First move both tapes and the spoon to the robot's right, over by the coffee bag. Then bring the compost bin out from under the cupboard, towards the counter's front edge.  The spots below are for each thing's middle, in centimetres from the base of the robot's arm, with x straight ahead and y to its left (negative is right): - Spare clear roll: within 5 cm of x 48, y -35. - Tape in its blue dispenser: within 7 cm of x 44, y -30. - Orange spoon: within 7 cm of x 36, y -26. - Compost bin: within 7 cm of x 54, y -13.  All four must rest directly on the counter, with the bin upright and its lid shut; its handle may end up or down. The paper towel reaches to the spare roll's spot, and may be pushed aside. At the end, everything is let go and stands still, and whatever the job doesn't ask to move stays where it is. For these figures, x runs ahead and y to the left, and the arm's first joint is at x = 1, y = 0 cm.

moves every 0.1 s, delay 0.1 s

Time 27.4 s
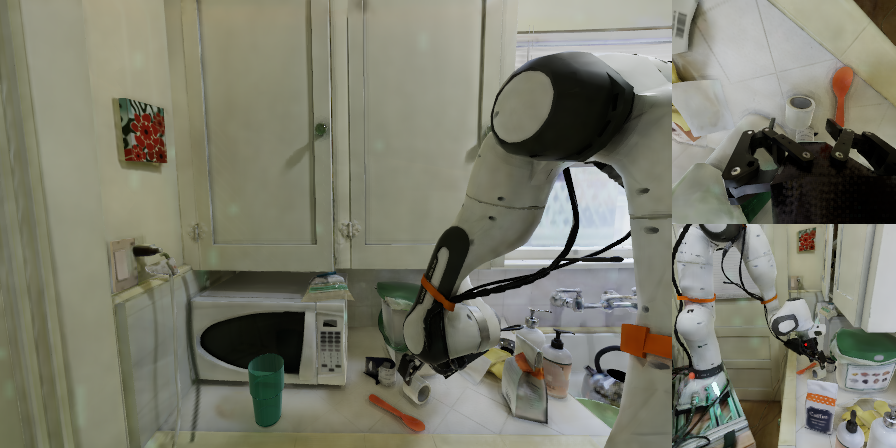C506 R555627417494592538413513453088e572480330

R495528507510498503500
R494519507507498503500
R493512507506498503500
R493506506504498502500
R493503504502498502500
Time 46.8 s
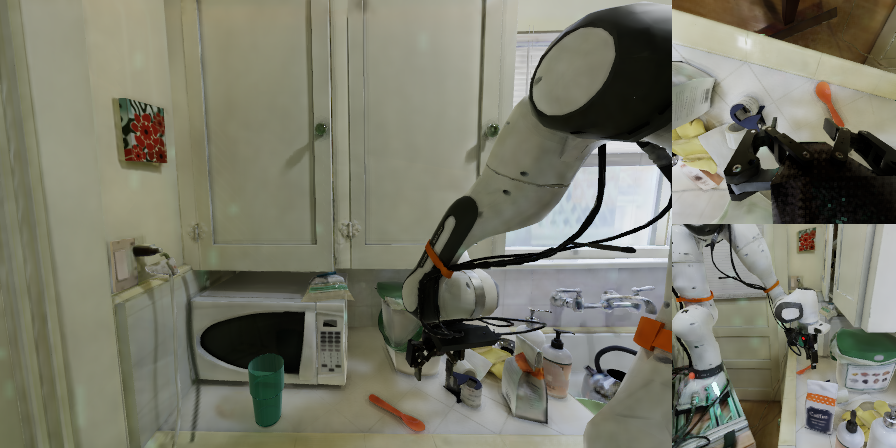C506 R557618407497600509404500472082e576475318

R448507498493463496500
R448507499493463496500
R455506500494468496500
R461506501494472497500
R477505501495481497500
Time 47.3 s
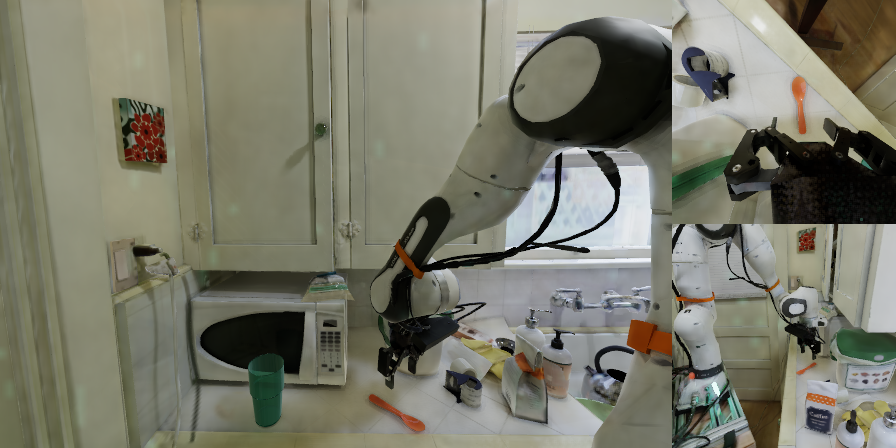C506 R537619405498600503424501435082e572476322

R489505502496489498500
R499504502497494498500
R502503501498497498500
R503502500498498498500
R503501500498498498500
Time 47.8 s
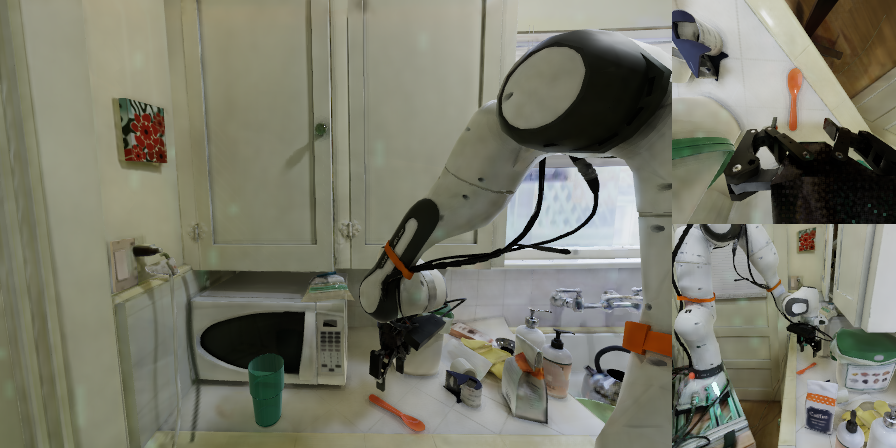C506 R534620406498600502430500428082e570478324

R502501500
R502501501
hold
hold
hold
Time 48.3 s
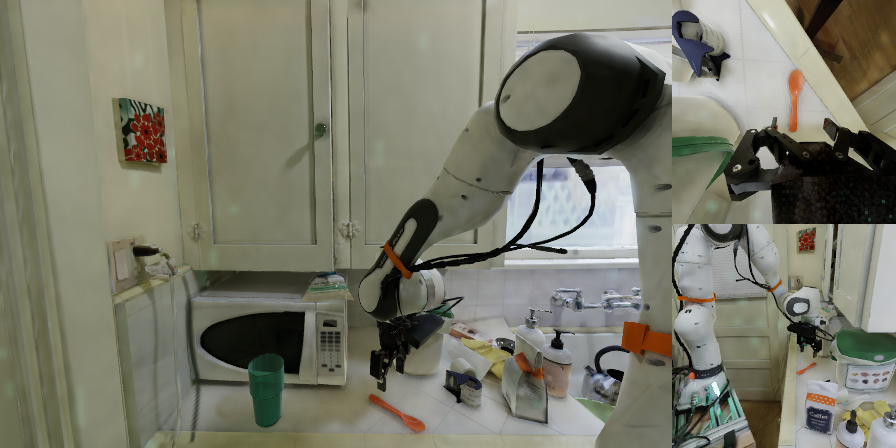C506 R534620406500600500431500428082e570478325

hold
hold
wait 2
R500521500500501500460
R501543500500501500460
R501551501500501500464
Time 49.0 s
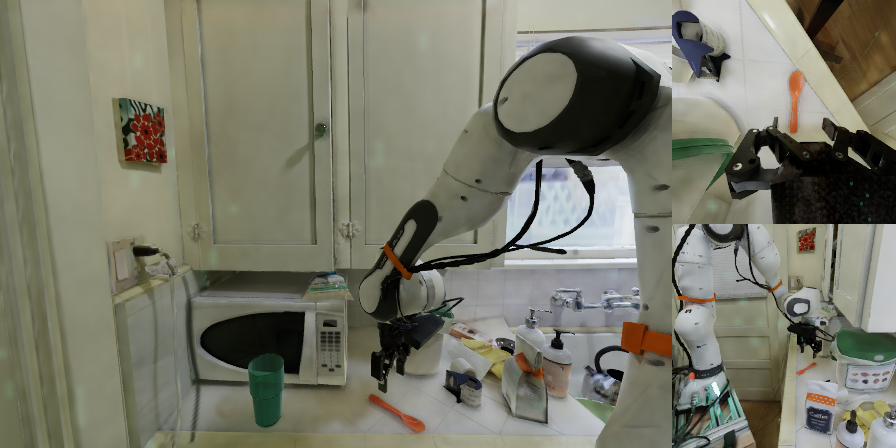C506 R535623405500600499431500427070e569479328

R499552502501502500473
R498540503501502501481
R496528505502502501491
R495515506503502501500
R496506506503502501500
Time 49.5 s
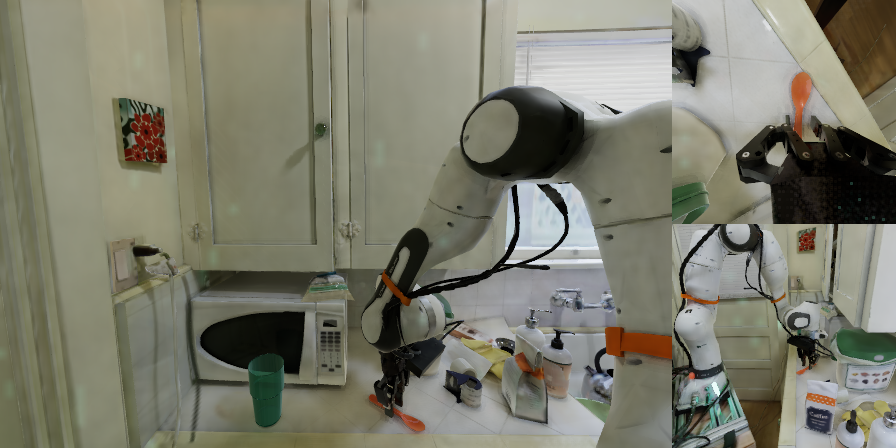C506 R536638405501600497432499427042e566484337

R496501505503502501500
R496500504503503501500
R497500504503503501500
R497500503502502501500
R498501501
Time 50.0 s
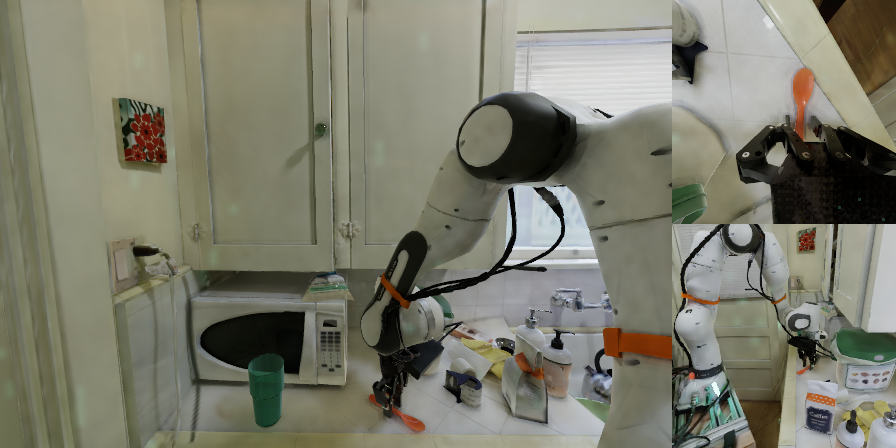C506 R535638406501600499431500427042e566485338

hold
hold
hold
hold
hold
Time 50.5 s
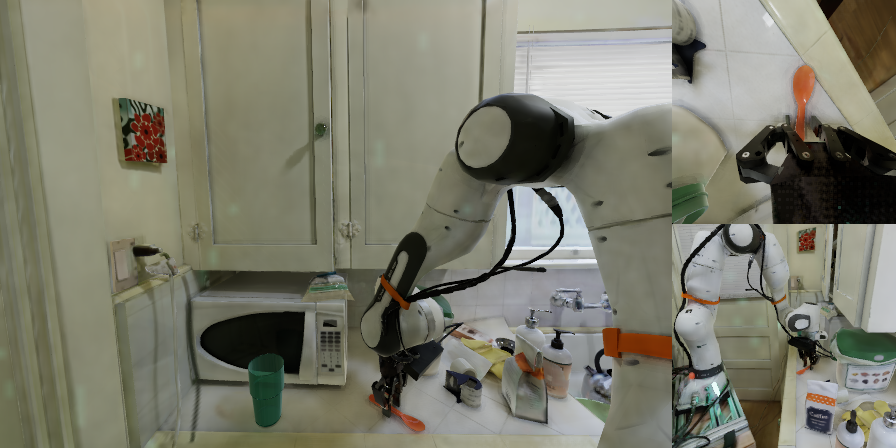C506 R535638406500600500431500428042e566485338

hold
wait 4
R500498500501500500460
R500498500501500500460
R501498500500501500462
R501498500500501500471
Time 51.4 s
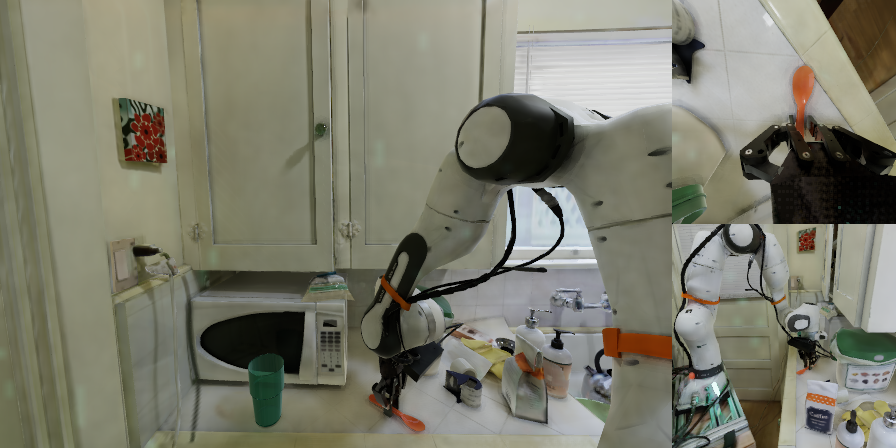C506 R535639406500600500431500428021e566485338

R501498500500500500479
R501498500500500500485
R501498500500500500485
R501498500500500500485
hold
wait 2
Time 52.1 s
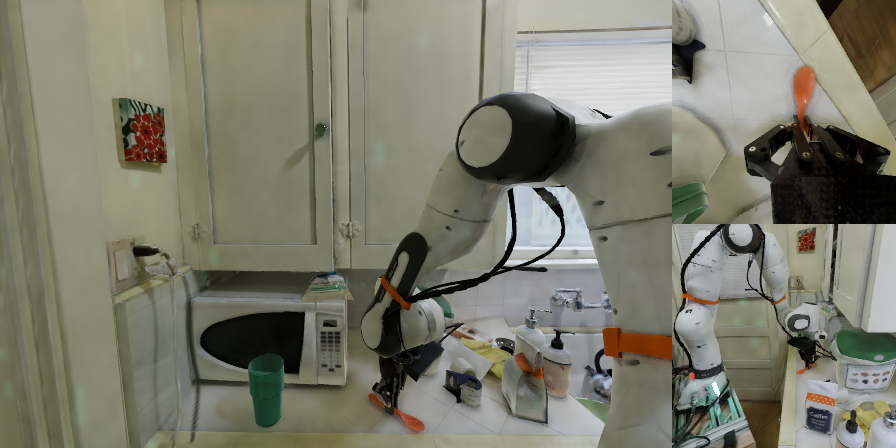C506 R535638406500600500431500428015e566485337

hold
R508482494499498500490
R516464489500497500490
R530464479499486500490
R541471469499477500490
R552482461499470500490
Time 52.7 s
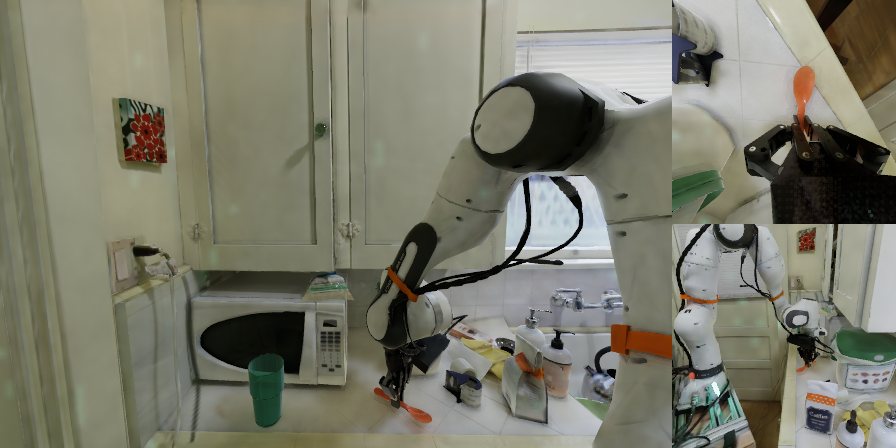C506 R541630403501600501438501422015e570481331

R559492457499467500490
R562495470499465501490
R564496484500465502490
R561496500501465502490
R557498509501465502490
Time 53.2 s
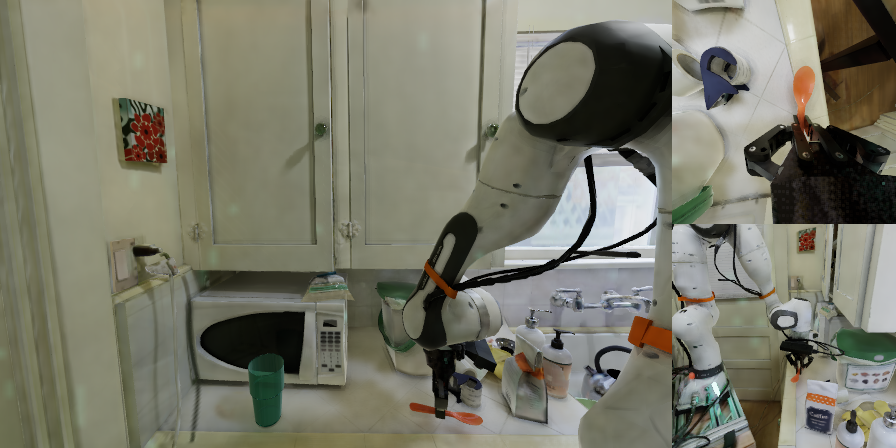C506 R565629392501600498476499403015e576476321

R545506512502472502490
R535513512501479502490
R520520510501488502490
R510525508501493501490
R503525508501496501490
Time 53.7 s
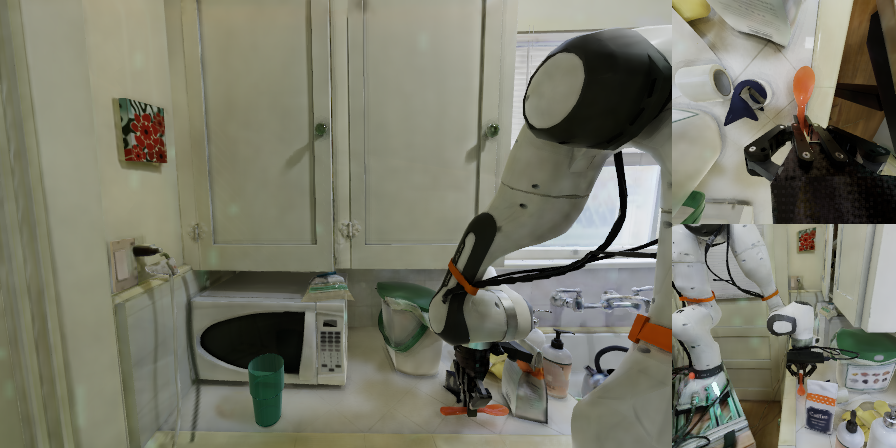C506 R579631394501600500501500400015e579476322

R501523508
R501519508
R501516509
R501512510
R501509510
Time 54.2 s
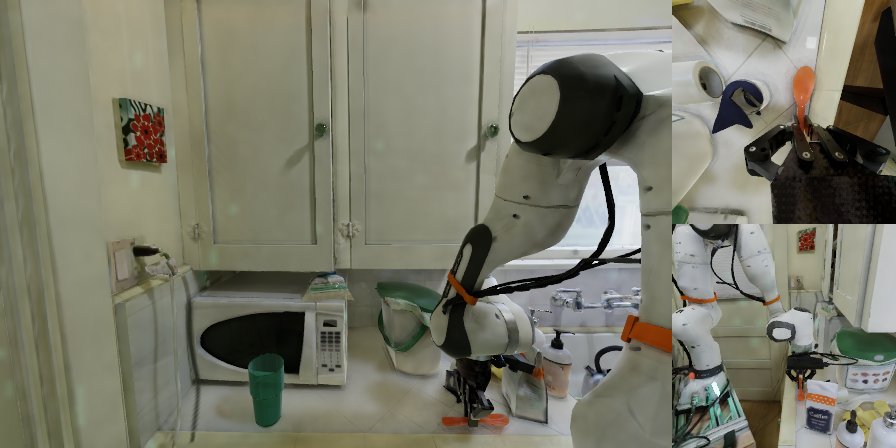C506 R579636393501600500502500400015e580478327

R501507510
R501506511
R501506511
R501506511
R501506509
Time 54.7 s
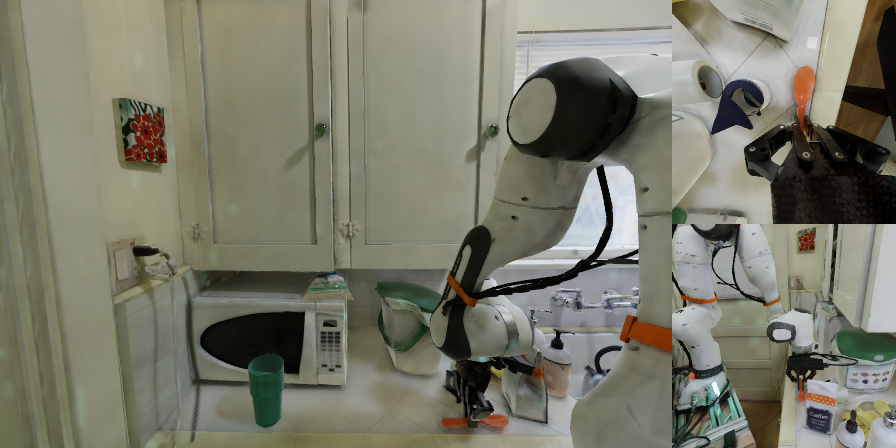C506 R579636395500600500503500400015e580478329

R501505506
R500503503
hold
hold
R498498499
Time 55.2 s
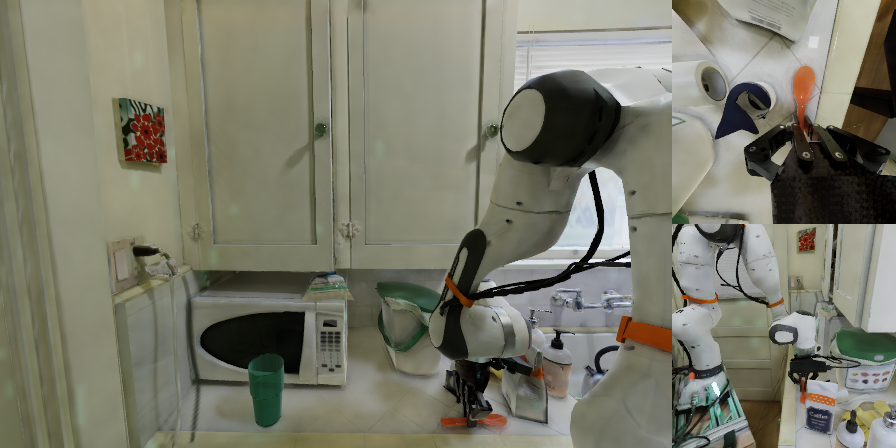C506 R579638396500600500503500400015e580480331

R499498499
R499498499
R500498499
R500498499
R500498499
R500498499
R500498499
R500498499
R500498499
R500499499
R500499498
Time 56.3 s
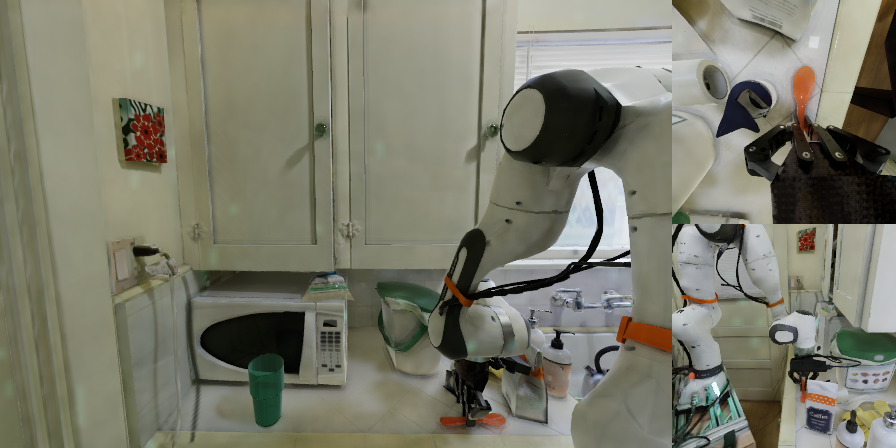C506 R579638397500600500503500400015e579480331

R500500498
R500500497
R500499498499500500523
R500499498499500500523
R500498499499500500523
R500498499499500500514
